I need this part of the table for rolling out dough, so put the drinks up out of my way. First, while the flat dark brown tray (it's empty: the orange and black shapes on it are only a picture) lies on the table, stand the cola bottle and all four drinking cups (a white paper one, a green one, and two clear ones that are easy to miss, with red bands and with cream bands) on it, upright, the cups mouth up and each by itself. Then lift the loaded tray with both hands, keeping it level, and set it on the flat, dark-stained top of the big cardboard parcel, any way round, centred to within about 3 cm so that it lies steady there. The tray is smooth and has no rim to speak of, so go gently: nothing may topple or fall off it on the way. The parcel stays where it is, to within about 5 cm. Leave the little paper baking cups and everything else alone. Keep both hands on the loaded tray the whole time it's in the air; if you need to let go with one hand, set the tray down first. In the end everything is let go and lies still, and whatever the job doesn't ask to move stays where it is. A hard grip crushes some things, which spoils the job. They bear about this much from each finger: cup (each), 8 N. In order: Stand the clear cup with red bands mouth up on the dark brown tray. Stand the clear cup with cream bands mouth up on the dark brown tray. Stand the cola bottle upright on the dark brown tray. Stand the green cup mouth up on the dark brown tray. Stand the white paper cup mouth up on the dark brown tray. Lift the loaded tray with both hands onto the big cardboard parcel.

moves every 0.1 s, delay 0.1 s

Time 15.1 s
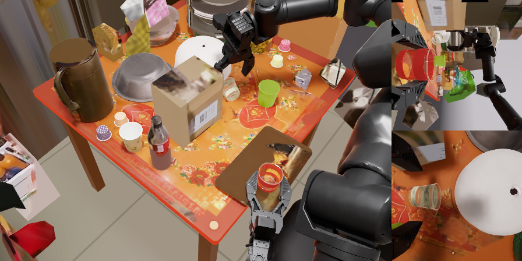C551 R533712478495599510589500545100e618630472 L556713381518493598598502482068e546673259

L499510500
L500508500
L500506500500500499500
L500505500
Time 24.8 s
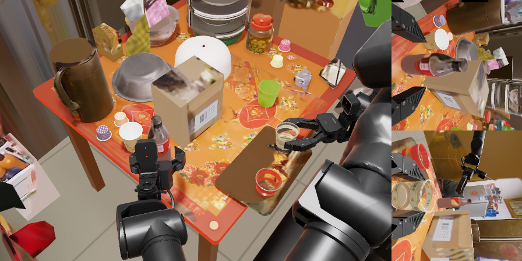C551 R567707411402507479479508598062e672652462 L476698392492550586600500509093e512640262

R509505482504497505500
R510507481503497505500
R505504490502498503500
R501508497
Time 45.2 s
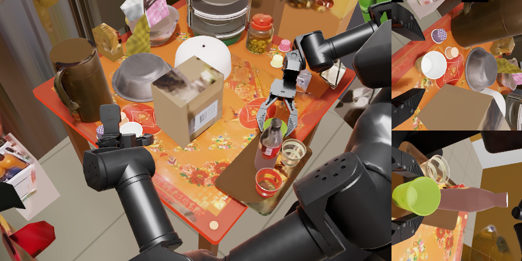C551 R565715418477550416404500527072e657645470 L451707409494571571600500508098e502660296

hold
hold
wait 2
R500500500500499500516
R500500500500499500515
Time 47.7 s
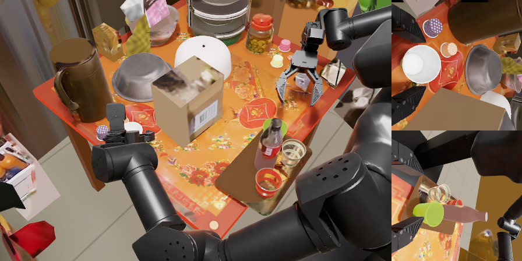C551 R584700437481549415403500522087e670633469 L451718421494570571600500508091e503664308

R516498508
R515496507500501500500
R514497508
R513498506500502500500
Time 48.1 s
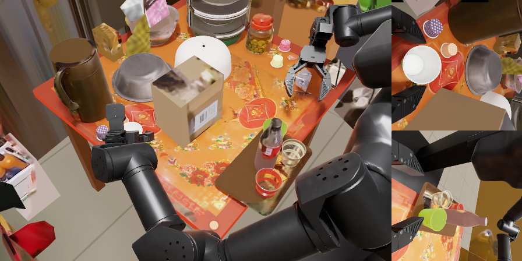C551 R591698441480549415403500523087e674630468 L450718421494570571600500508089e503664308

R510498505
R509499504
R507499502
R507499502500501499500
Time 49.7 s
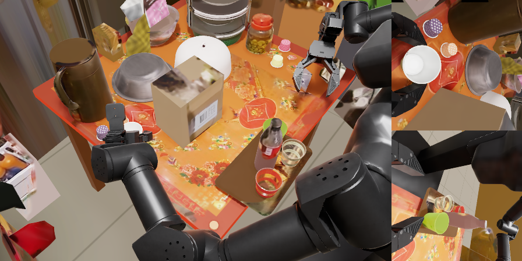C551 R597696444478549416403500526087e678627466 L451718421494570571600500508078e503664308

L500500500500500500495
L500500500500500500495
L500500500500500500495
L500500500500500500495
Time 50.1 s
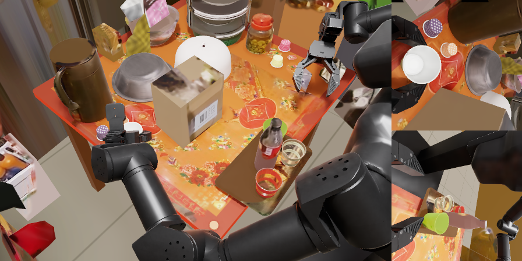C551 R597696444478549416403500526087e678627466 L450718421494570571600500508073e503664308

L500500500500500500495
hold
L500501500500500500508
L500501500
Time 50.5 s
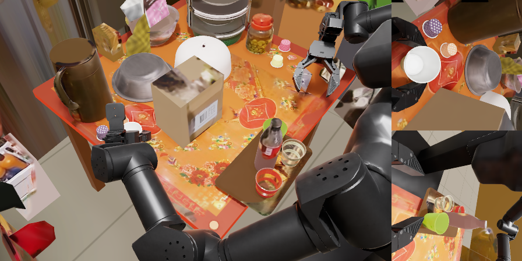C551 R597696444478549416403500526087e678627466 L450718421494570571600500508071e503664308

L500501499
L501501499
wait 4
L504487498
L509474496500502500500
L519474494501506500500
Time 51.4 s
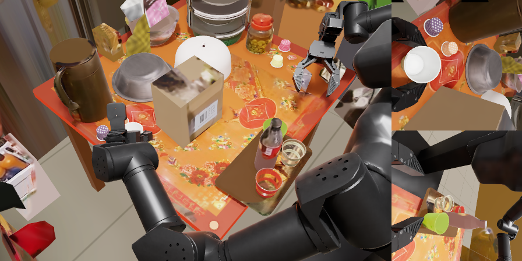C551 R597696444478549416403500526087e678627466 L452716420495571570600500508071e503663306

L529484491501509500500
L531494489501509499500
L533496489501509499500
L534496489501510500500
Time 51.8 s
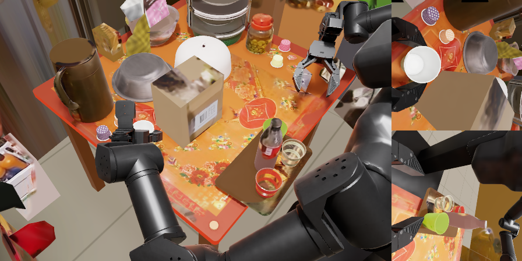C551 R597696444478549416403500526087e678627466 L464710415504570571600499495071e503661298

L536496488501512500500
L524498492501508500500
L524499492501508500500e504502489
L531498489501511500500
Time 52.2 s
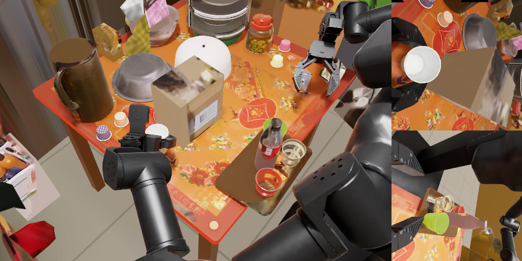C551 R597696444478549416403500526087e678627466 L475710411512570571599499484071e504661292

L535497487501513500500
L523498491501509500500
L524499491500509500500
L530499489500511500500
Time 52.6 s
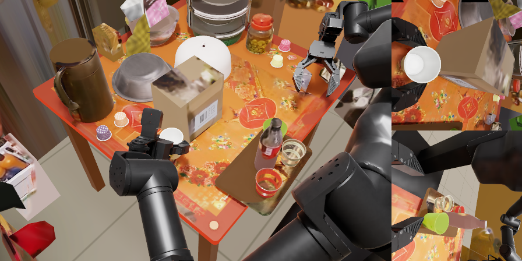C551 R597696444478549416403500526087e678627466 L486709407523569569595499469071e505660287

L535498487501513501500
L524500491501509501500
L524500491500508500500
L530499489500511500500
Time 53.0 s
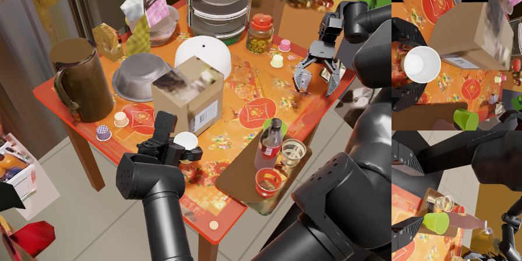C551 R597696444478549416403500526087e678627466 L497709403532568565590500456071e506658283

L535498487501513500500
L524499491501509500500e504502494
L524499490500509500500e504503495
L530497489501511500500
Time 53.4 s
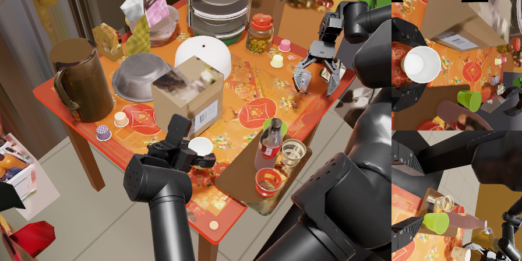C551 R597696444478549416403500526087e678627466 L509709398542568560582500443071e507657280

L535496487501513500500
L523499491500508500500
L523497491500508501500
L529494487500511502500
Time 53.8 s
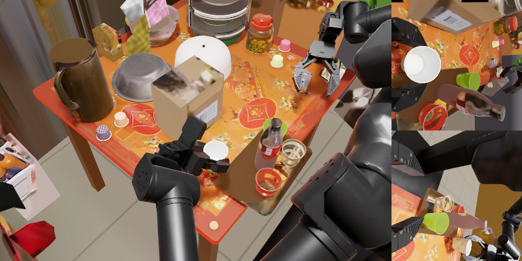C551 R597696444478549416403500526087e678627466 L520708394550568554574500432071e508657278

L535493485500513501500
L522496491500508500500
L519500492499506501500
L520503491499507502500
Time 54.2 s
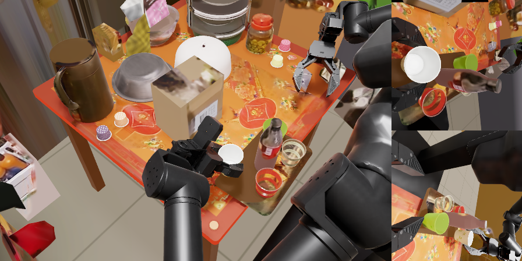C551 R597696444478549416403500526087e678627466 L530706389555569547564500423071e508656277

L521503490499507501500
L512502494500504500500
L506506497e504507500
L502510499500501500500e504508501
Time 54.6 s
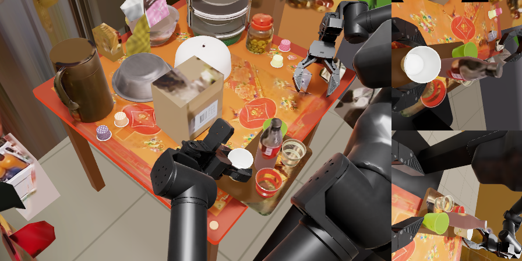C551 R597696444478549416403500526087e678627466 L536708386558570542559500419071e508656276

L503510500
L501508500
L501507500500501501500
L501506500
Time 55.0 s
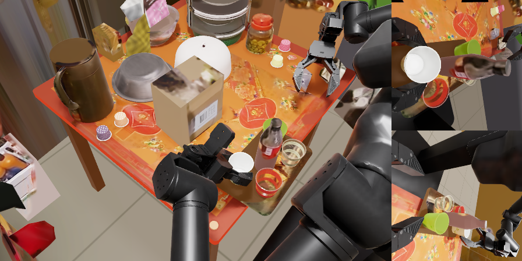C551 R597696444478549416403500526087e678627466 L537711386558570542558500419071e509658276

L502506500
L501506501
L501506501
L500503501
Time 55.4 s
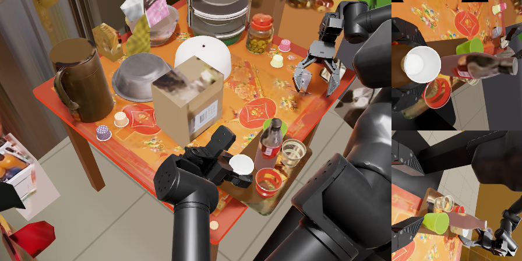C551 R597696444478549416403500526087e678627466 L537714386558570541558501418071e510659277

hold
hold
hold
L500500501500501500516
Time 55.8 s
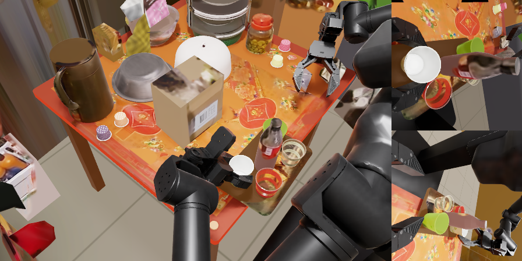C551 R597696444478549416403500526087e678627466 L538714386558570541558501418071e510659277

L500500500500500500516
L500499500500500500513
L500499500500500500505
hold
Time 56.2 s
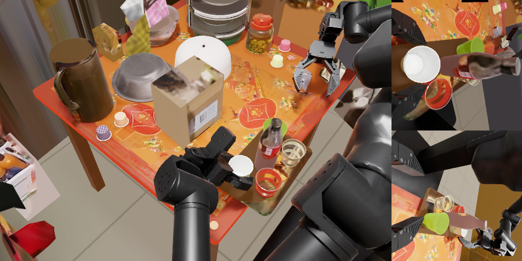C551 R597696444478549416403500526087e678627466 L537715386558570541557501418085e510659277

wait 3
R501512491505500503495 L496490497
R503523481510500506495 L491480494
R506527475510499507495 L486476492
R506527476511500509495 L489478490502500504500
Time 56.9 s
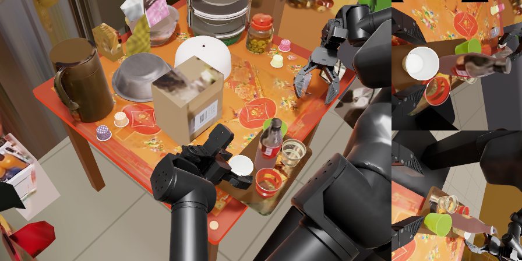C551 R597702440475556421404492525084e680626465 L536709384559570541557500418086e509656275

R506528476512501510495 L491481489504499507500
R506517483508501506495 L496489492503500505500
R505511486507502508495 L500496490505500507500
R502513488510504512495 L502498487508499510500
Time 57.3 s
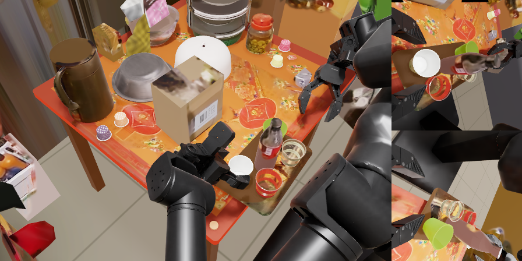C551 R598712432466563431406475524078e684623463 L532703381552572545558509419086e509646269

R505511488511505513495 L506503483509499513495
R504507491510506514495 L509507483510499515495
R504505493510506514495 L511509481510500515495
R504506493510506514495 L512510479510500515500
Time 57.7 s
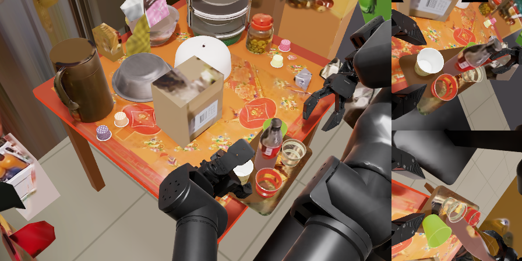C551 R599716428445564446417450525072e690617459 L533703376533573560554537425082e511624261

R503505492510507515495 L512510479510499514495
R503505492510507515495 L514509479510499514495
R504505491510506514495 L514510480510499514495
R503505492510506514495 L513510480509499513500
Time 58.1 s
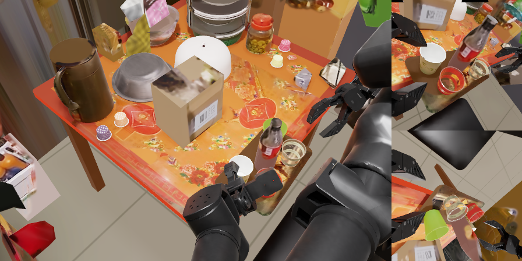C551 R599717427429557460431431523067e693614456 L535706370517568571545559433078e513608260

R504505491509506514495e497503503 L513514477510499512495e498489506
R504506490509506515495e494509506 L514518474512500511495e495501505
R506508487507505514495 L517525469511501508495
R507509486506504513495 L515528468511501507495
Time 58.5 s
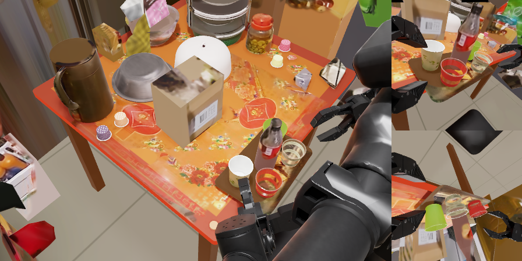C551 R600719425414544475451414517062e693616456 L539710363505555583531578446073e513606261

R505509491504503509495 L511523475507500504495
R506510489504502510495 L511523476509500505495
R506510490506502514495 L511522478513500507495
R507510489504501509495 L510521480507499504495
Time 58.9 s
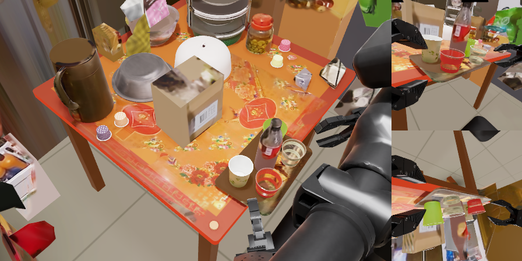C551 R601721422406529482469406511056e689626459 L544718355501540592522589461067e513617258

R507512488504501510495 L509517485508499505495
R506510489506502515495 L510513488513499508495
R506511487503501509500 L509514488508499505495
R506510488502501508495 L507511491506498504495
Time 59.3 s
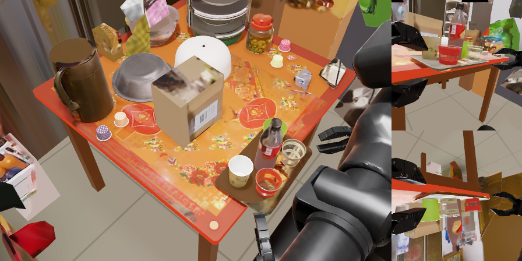C551 R604725417402513487486401505050e682642460 L547724349496525597514596476061e517632255

R505508492504501510495 L506507495509498506495
R505509490504500509495 L509508494508499505495
R503507493503501507495 L506507494505499504495
R501504496501500503495 L505506495505499503495
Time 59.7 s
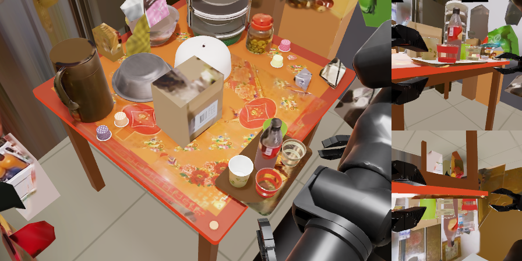C551 R605727415401502489498400501046e679651458 L549726349492514599508599487056e521640254

R500501498 L506505496506499503495
L506506495506499504495
L506506495506499504495
Re505500497 L506506495506499504495
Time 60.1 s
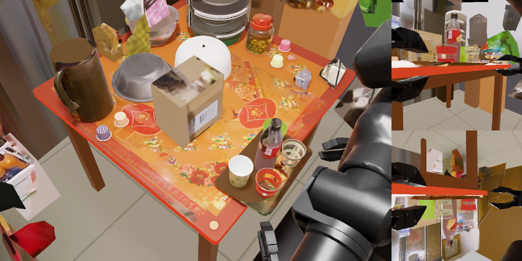C551 R606728414401501489499400501042e678653457 L551727348490503599502600497050e525647253

Re505500497 L504504496503500503495
L503503497500500501495
L502501498500500500495
L502501498
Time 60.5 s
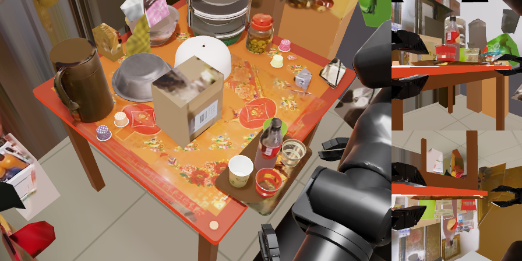C551 R606728414401501488499400500042e679653457 L551728347489500599499600500045e527651253

L502501498
L502501498
L502500499
hold
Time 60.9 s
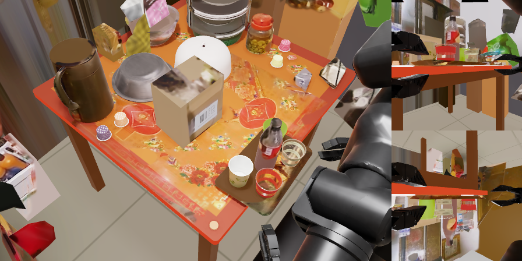C551 R606728414401500488500400500042e679653457 L551728347489500599499600500043e527651253

hold
hold
R486499499 L498499513
R474498498 L496499525
R478496499 L495497521
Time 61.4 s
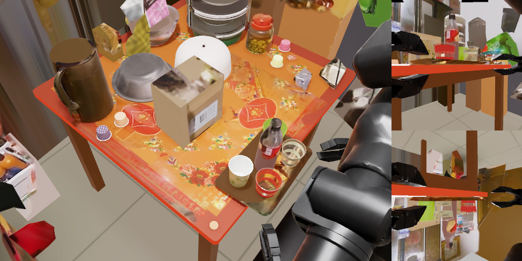C551 R603729414401502488498400500042e679653457 L552729349489501599500600499043e527651254

R480497499 L495497519
R480499498 L496499520
R478497497 L495497522
R487498498 L497498513
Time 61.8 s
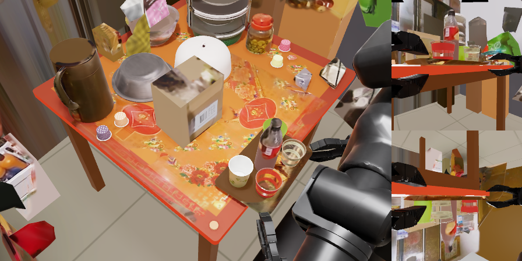C551 R595728413401501488499400500042e677655457 L550729357489500599500600500043e527654255

R490498499 L497498511
R489499499 L497499511
R488498499 L497498512
R490498499 L498498510
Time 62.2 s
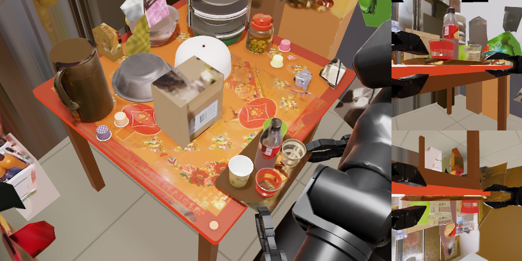C551 R591728413401501488499400500042e675656458 L550729361489500599500600500043e527655255

R492498499 L498498509
R492498499 L497498509
R492498499 L497498509
R492498500 L497498509
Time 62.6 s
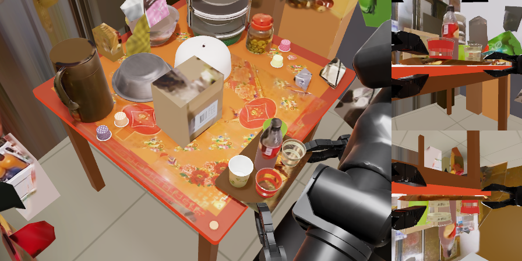C551 R588728412401501488499400500042e674657458 L550728364489500599500600500043e527657256

R494498500 L498498506
R496499500500501501477 L498498503500500500476
R498499499500501501477 L498499502500500500476
R499499499500500501482 L498499502500500501482
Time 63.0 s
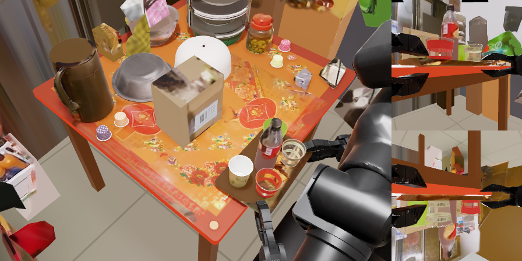C551 R587728413401501489499400500032e674657458 L550728365489500599500600500032e527657256

R500499500500500500493 L498500501500500501493
L497500501
L498500501
hold
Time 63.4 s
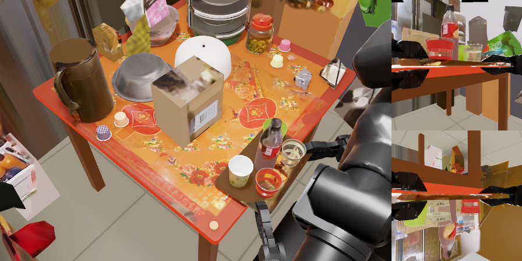C551 R586728412401500489500400500020e674657458 L549728366489500599500600500020e527657256

hold
R500500500500500500480 L499500500500500500480
R500500500500500500480 L499500500500500500480
R500500500500500500487 L500500500500500500487
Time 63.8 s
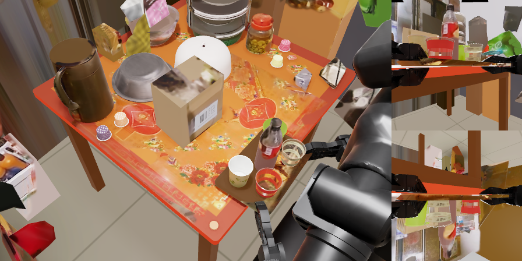C551 R586728412401500489500400500012e674657458 L549728366489500599500600500012e527657256

R500500500500500500489 L500499500500500500490
R500500500500500500489 L500499500500500500490
R500500500500500500489 L500499500500500500490
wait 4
R499496501 L499495501
R498492502 L498491502
R496485503 L496485504
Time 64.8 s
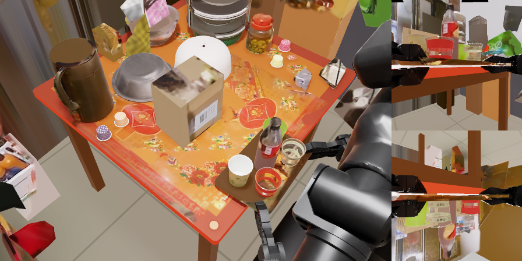C551 R586727413401500489500400500011e674656458 L549727366489501599500600499012e527656256

R495481504 L495481505
R493475506 L492475507
R491472508 L490472508
R486467512 L486467512
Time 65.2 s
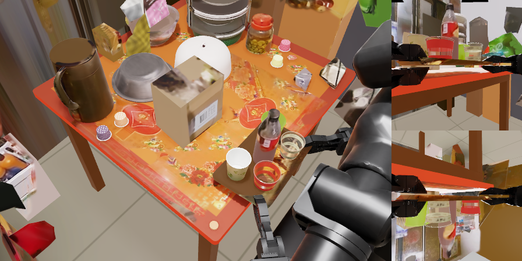C551 R584719414401501489499400500011e677650460 L547719367489501599500600499012e523650256

R483464514 L482463515
R481463516501501502490 L479462518501501501490
R480464517 L478463519
R479464517501502501490 L477464519
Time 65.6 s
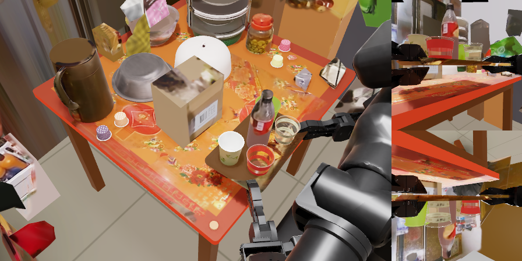C551 R577706419401501489499400501011e681640462 L540706373490501599500600499011e518640256

R479464517 L477464519502501501490
R480464518 L478464519
R479464518 L479463519501502501490
R479463518501501501490 L479462519
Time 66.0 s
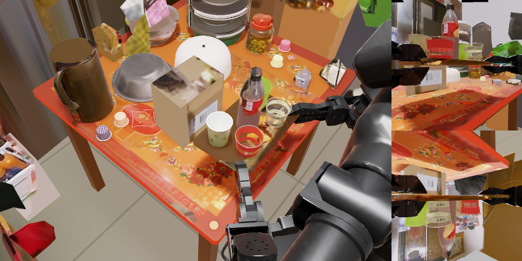C551 R568691426400501491499400501011e684630462 L530691380491501600501600499011e514628257

R479463518 L479462519
R479464518501502501490 L478464520502502501490
R478465519 L477465520
R477471520 L476470521
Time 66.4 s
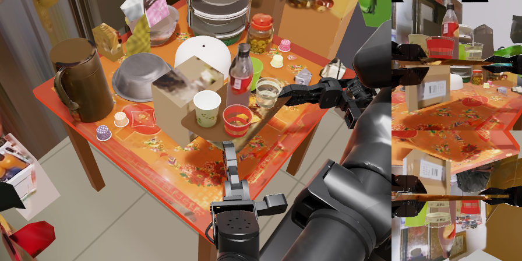C551 R561679432400501492499400501011e687624461 L522680386493501600501600499011e513620258

R476476520501501502490 L475475522501502502490e497496504
R482484515 L481482516e497500504
R480489516501501501490 L480488517
R475493520 L475493521
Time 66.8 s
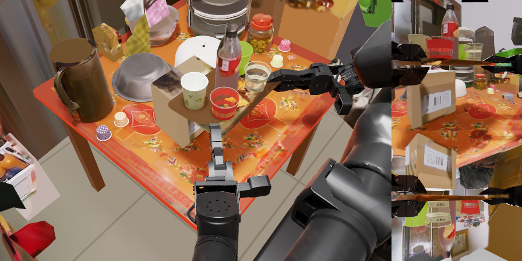C551 R553672438400501494499400501011e686623462 L513672394494501600500600499012e512618259

R478492516 L478492518502501501490
R479494516501501501490 L478494518
R476498519 L474497521501502500490
R479498515 L478496517
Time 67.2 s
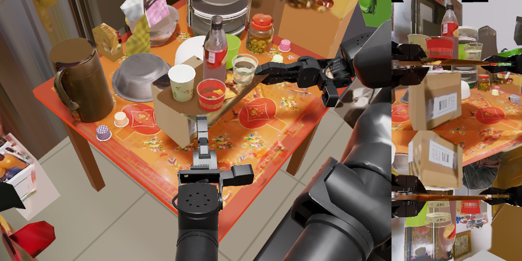C551 R545671445400501495499400501011e682626464 L504672401496501600501600499012e511629260

R478497515501501502490 L476495518
R475499518 L473497521
R478497515 L477496518
R479498515501501501490 L478496517502501501490e499532516
